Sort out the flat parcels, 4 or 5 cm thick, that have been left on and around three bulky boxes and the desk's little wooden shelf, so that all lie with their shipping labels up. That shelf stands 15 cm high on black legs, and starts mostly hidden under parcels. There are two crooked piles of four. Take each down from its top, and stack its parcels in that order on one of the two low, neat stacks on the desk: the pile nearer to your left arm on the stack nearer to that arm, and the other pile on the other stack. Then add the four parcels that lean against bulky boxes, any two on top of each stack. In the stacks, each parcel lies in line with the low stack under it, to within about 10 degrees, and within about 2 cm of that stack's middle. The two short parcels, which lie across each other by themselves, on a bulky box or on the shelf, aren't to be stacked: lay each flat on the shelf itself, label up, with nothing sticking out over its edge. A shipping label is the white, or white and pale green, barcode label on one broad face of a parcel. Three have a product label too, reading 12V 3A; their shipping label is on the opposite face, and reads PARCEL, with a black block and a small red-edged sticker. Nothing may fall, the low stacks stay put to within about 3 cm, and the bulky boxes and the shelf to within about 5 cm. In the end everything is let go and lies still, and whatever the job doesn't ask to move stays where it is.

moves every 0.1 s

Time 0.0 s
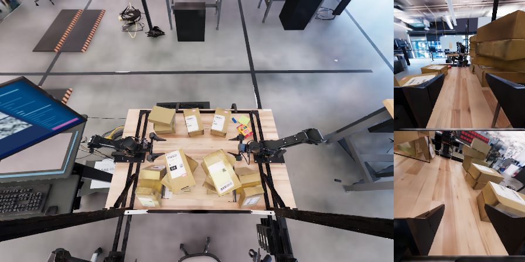C565 R554739332415544529517470594080 L452709322600498501501503400080

L498493500498499503500
L495486500496498506500
L490470490496502510475
L487460479496506513475
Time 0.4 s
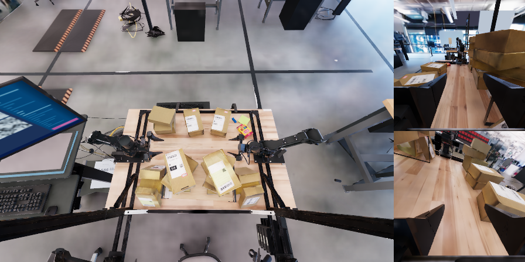C565 R554739332415544529517470594080 L449701320600509499499499400064

L491455460499512515460
L498458447501516515466
L507472440502513513460
L513485439503507512471
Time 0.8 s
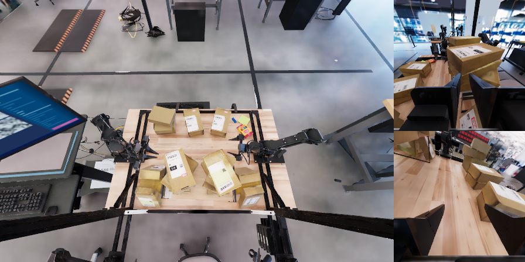C565 R554739332415544529517470594080 L448686298594528482481499402008

L513496448504501509485
L511498456503499505500
L508501469502498502500
L505500479
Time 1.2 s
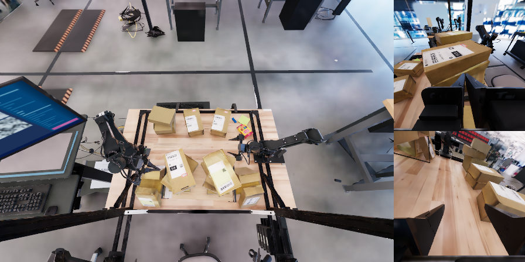C565 R554739332415544529517470594080 L452686282592535484482502402000

L502501490
L501500496
hold
hold
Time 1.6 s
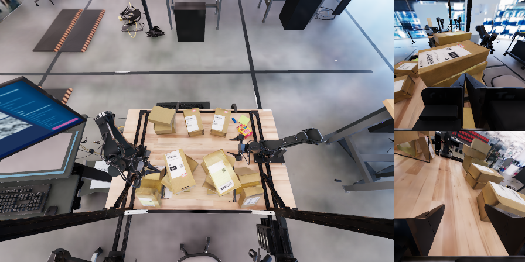C565 R554739332415544529517470594080 L453686281592535484483502402000

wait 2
L508506501501499501500
L517511502
L521510502
L519506500
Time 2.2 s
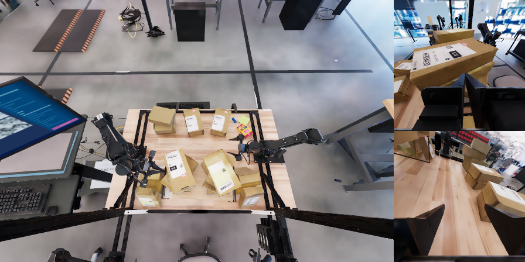C565 R554739332415544529517470594080 L459689281592536486484502401000

L519502503
L520501506
L521500508
L520499508
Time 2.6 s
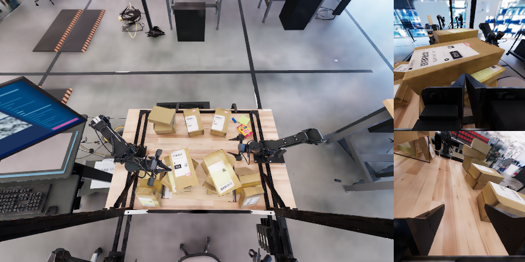C565 R554739332415544529517470594080 L467690283592537486484502401000

L518499507
L515500505
L507500502
L501500500
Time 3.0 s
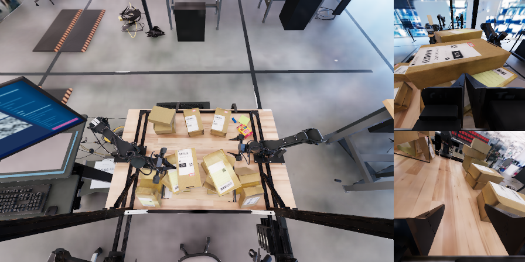C565 R554739332415544529517470594080 L472690285592537486484502401000

L492499498
L487498498
L482497498
L480495500
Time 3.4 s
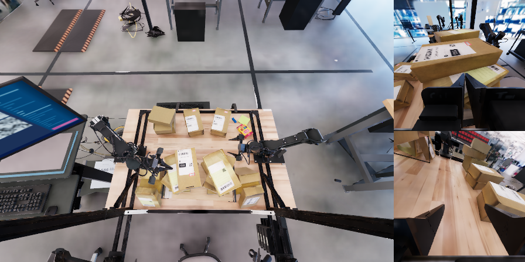C565 R554739332415544529517470594080 L466689285592537486483503401000

L487497500
L496499501
hold
hold
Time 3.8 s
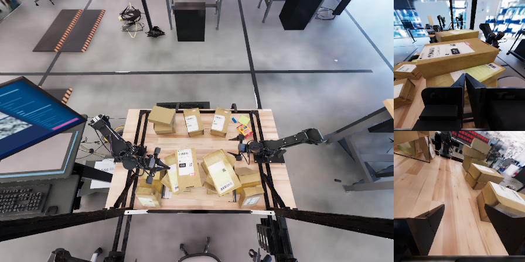C565 R554739332415544529517470594080 L464688285592537486484502401000

hold
hold
R494493500492502502500
R489486499485504505500
R481478498471506508500
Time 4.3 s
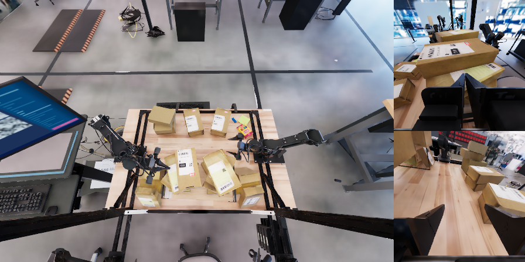C565 R551735332414543526522485596080 L464688285592536486484502401000

R476474498461507509500
R470467497452507510500
R467464496448506510500
R462458492446503508500
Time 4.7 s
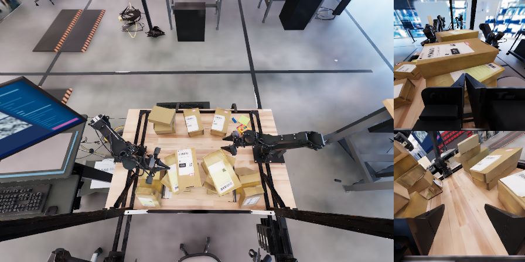C565 R539722331410543506529550581080 L464688285592536486484502401000

R458454488446499506500
R453450482449493503500
R451449478451488501500
R453449472461482500500
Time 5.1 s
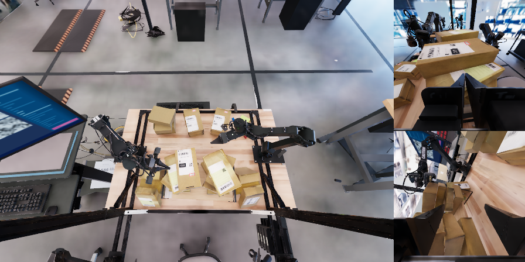C565 R520702324409531471521593531080 L464688285592536486484502401000

R455452469470479500500
R463462470479480500500
R469469473484483500500
R479480481488488498500
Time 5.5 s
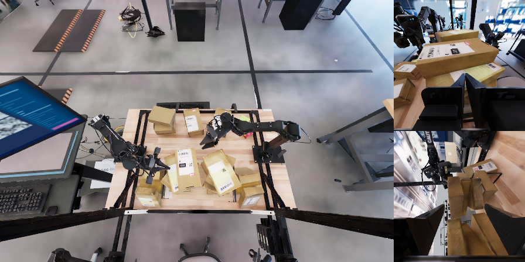C565 R505688314420518442517598507080 L464688285592537486484502401000

R486486486491492498500
R493494493495496498500
R497499497
R500500500
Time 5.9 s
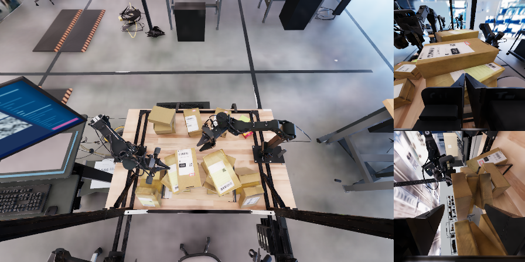C565 R502685311424515437518598502080 L464688285592537486484502401000

hold
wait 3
R495496494
R491492488
R489494488
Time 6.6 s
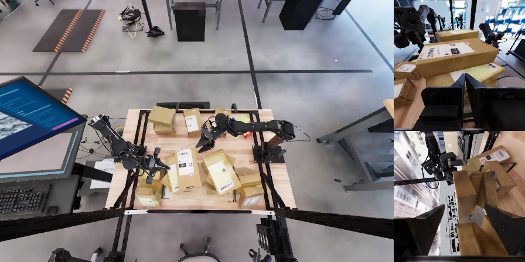C565 R500684308424515437518598503080 L464688285592537486484502401000

R489498491
R484502488
R480503483
R482503484
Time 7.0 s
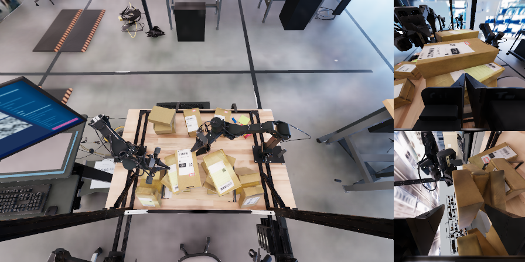C565 R493685303424516437518598503080 L464688285592537486484502401000

R486502489
R491499494500500500488
R495497498500500500488
R499496499500500501480
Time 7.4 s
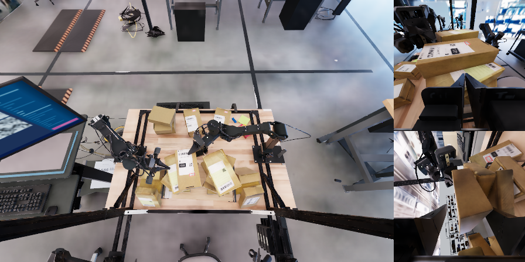C565 R490685300424516437518598503067 L464688285592537486484502401000

R499497500500500500486
R499498500499500500480
R500495500500500501486
R500496500500500500474
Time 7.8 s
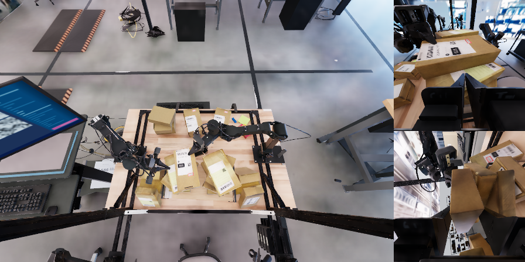C565 R490685300424516437519598502045 L464688285592537486484502401000

R500498500500500500481
R500498500500500500482
R500498500500500500482
R500498500500500501482
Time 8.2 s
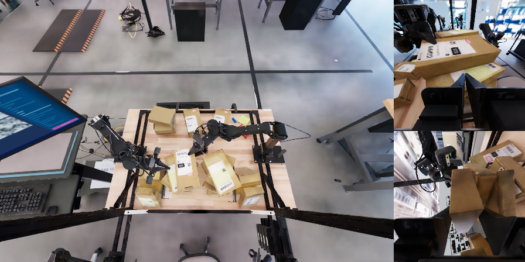C565 R490684300424516437519598502044 L464688285592537486484502401000

R500497500
hold
R500492500
R500485500
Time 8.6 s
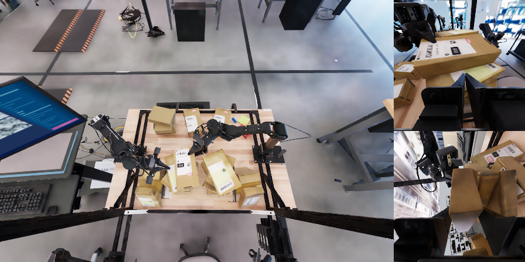C565 R490683300424516437519598502043 L464688285592537486484502401000

R500481500
R500480500
R501479513497507501490
R501479527495513502490
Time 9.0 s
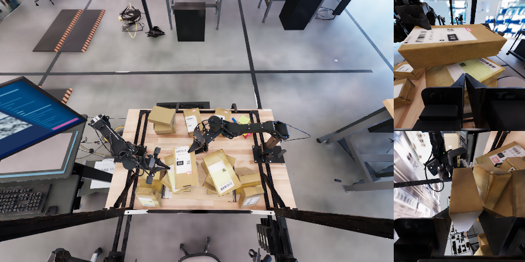C565 R490675303421514440518598500043 L464688285592537486484502401000

R511478545494517503490 L502494503508500496500
R522477555494518503490 L504488505516500493500
R534481558499516505490 L511476514531498489521
R539486556503514507490 L516468521542496486521
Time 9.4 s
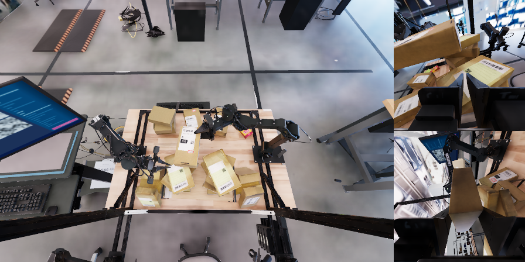C565 R500667325408507461511599492043 L467682288596528496486533406012

R535491547506513507490 L518462528551492488540
R530492538506511506490 L517462531555488491530
R522495525505508504490 L515466532555485498540
R515497518503506503490 L514472530553484503529
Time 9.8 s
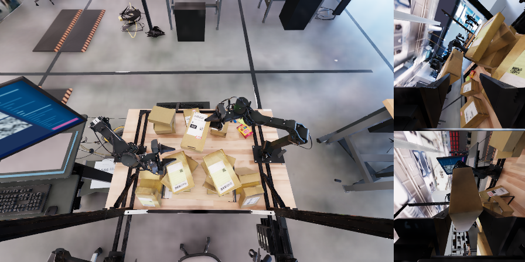C565 R511664339403503474503600498043 L475667300596509525503589455063

R508498508501502501490 L513484527544484507523
R503499503 L512491524536484508510
L512498519523487507500
L512500515515489505500
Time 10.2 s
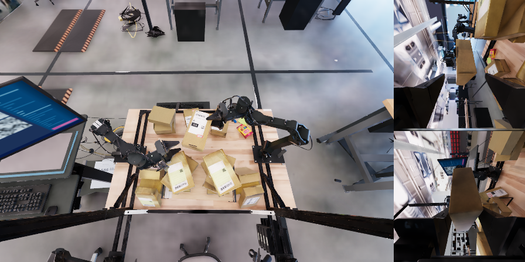C565 R512664340403503475503600498043 L480664309589502545499600499079

L507501508507494502500
L502500503
hold
hold
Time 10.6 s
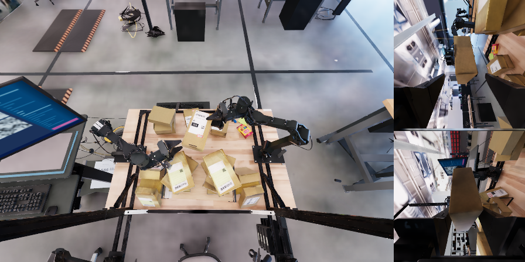C565 R512664340403502475503600498043 L481664310587500549498600503079

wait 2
L500501505499501500500
L500502510498502499500
L510501513
L521500514
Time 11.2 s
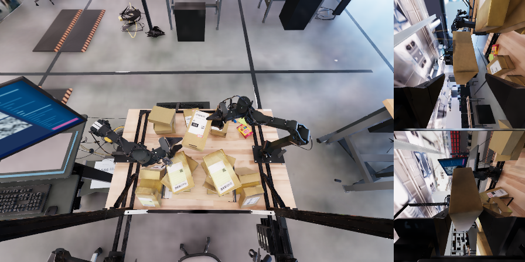C565 R512663340403502475503600499043 L484665314588501547499600501079

L522499512
L518500509
L510500504500501500484
L505500502500501500484
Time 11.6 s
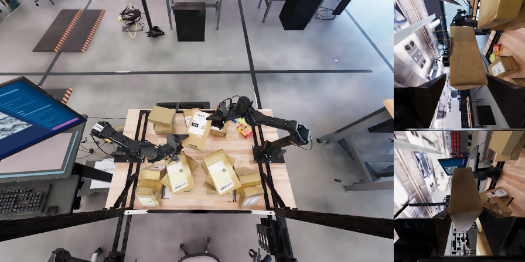C565 R512663340403502475503600499043 L490665318588501547498600501069

L502500500500500500468
L501500500500500500477
L500500500500500500487
hold
